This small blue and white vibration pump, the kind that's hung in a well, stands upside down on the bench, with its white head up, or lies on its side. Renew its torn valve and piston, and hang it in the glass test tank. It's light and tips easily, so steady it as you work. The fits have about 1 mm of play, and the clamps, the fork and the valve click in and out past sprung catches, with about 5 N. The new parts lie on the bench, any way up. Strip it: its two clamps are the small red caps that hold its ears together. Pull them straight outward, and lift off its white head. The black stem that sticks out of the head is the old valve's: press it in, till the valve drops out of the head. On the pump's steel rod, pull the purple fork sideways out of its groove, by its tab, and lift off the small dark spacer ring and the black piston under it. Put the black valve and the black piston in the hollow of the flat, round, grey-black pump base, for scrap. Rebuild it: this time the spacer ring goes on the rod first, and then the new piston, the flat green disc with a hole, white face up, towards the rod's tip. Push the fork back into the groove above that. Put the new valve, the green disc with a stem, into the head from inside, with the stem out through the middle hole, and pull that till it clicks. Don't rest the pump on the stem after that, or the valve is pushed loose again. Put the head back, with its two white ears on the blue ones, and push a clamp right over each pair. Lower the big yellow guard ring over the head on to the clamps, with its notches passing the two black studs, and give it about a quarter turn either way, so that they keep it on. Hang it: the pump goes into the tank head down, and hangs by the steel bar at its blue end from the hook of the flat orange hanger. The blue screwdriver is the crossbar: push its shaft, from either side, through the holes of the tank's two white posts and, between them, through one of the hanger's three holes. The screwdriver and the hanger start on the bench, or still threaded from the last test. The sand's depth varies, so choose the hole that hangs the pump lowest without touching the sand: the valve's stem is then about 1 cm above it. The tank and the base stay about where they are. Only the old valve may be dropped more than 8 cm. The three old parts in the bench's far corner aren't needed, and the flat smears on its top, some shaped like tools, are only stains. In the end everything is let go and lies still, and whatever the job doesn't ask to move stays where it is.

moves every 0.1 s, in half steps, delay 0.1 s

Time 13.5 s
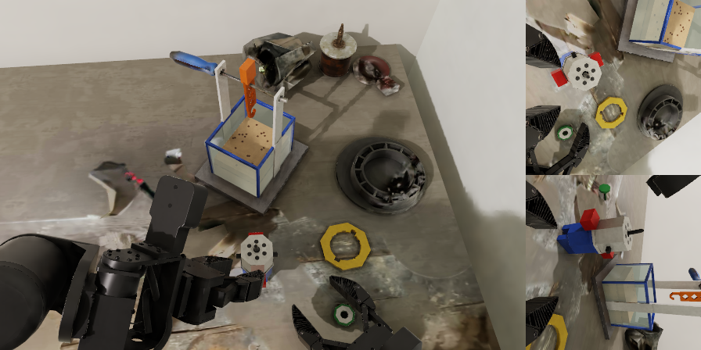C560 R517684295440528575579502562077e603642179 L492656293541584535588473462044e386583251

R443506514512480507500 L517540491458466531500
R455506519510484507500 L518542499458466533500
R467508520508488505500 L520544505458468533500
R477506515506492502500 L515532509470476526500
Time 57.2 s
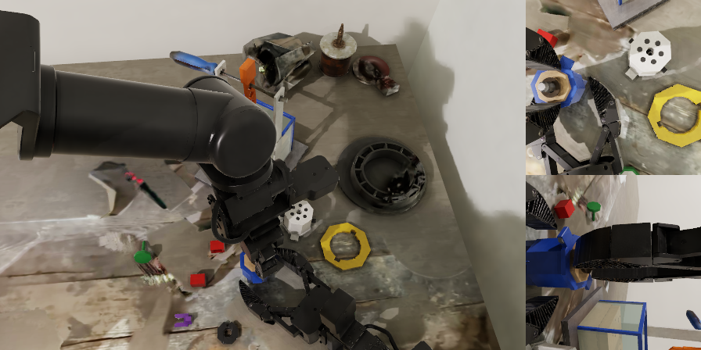C560 R494689308427518566567500575075e589651198 L495677307501600500552499414038e438565288

R555478454500502502500 L492442505502502498517
R572470437498502504500 L486422507504502494517
R544470443471506508479 L459420519511500485512
R507468456449510513479 L434430526513500479500
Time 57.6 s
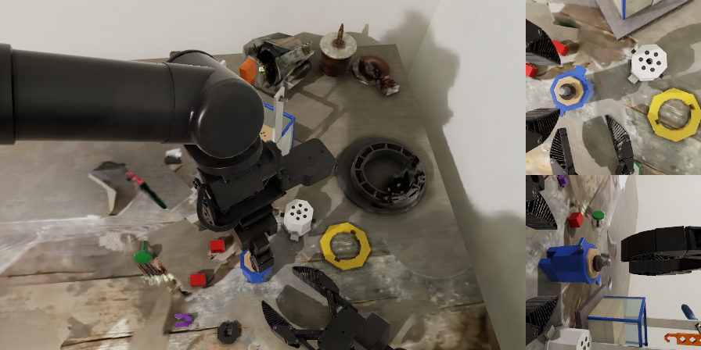C560 R505687298427522565568506573073e597647190 L492665308504600502551500414052e431560285

R463462449452510499483 L420436527514500477500
R448478440455506481493 L424436525516500475500
R416476440482494465500 L428436525516500475500
R401478455509484451500e420542563 L432438524514500477500
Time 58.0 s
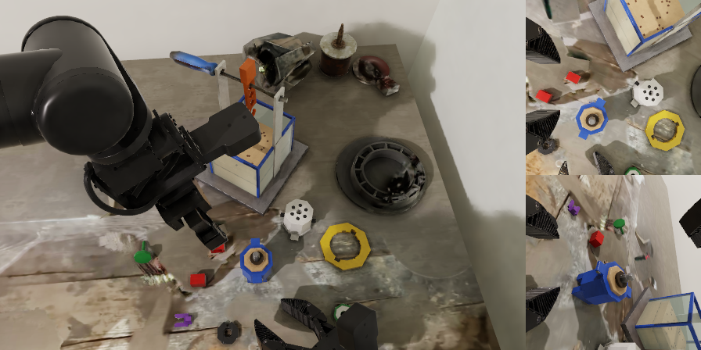C560 R499687286436551557574523563055e598646188 L476653314521597512552500414054e405560271

R410480466514482463500e428534555 L451454519511500483500
R431478477513484479500 L469470512509500489500
R468490492507494490500 L488484503504500496500
R484486501 L496492502
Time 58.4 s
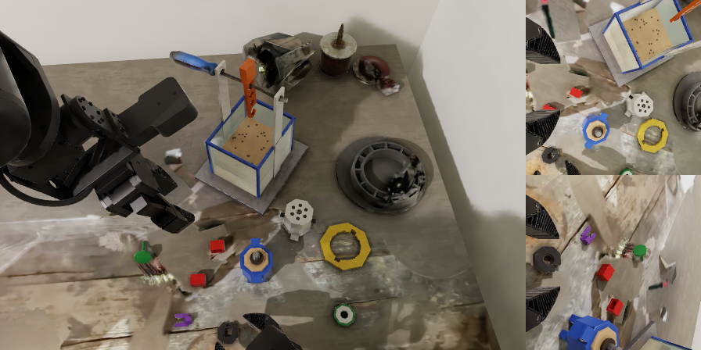C560 R485687279444562555570501571055e586652197 L467645317531593518552500414054e392564259

R500492506 L500496500
R500492506
R500492506
R500492506
R500492506
R500492506
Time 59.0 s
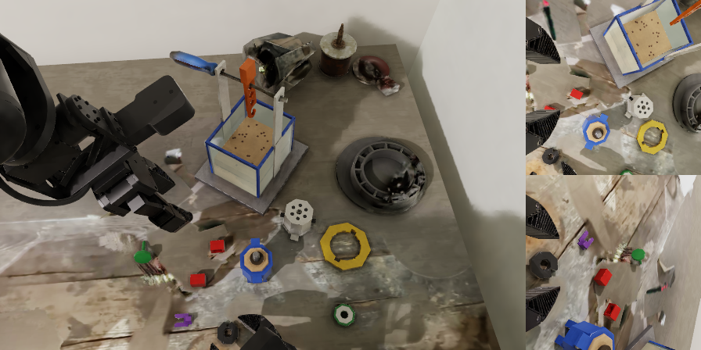C560 R484686278444562555570500571055e585652198 L466645317531593519552500415054e392565258

R500492506
R500494504
R500496502
hold
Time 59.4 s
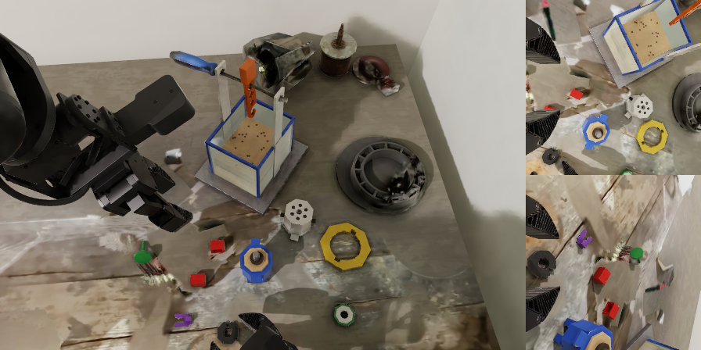C560 R484686279444562555570500571055e585652198 L466645317531593519552500414054e392564258

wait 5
R496514506500498500500
R489530511
R487544509
R486544507
R490526503
